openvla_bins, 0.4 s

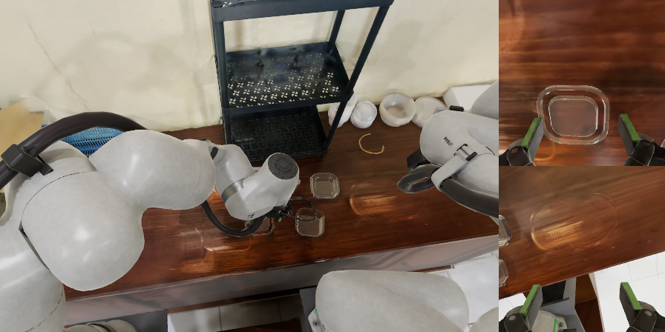R 456 26 827, 0 46 89, 99 13 -7, 91. L 41 164 1002, -9 48 87, 99 -4 13, 91. Camera 978, 0 -46 -89

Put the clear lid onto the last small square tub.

128 128 128 128 128 128 255 128 128 129 128 129 130 254
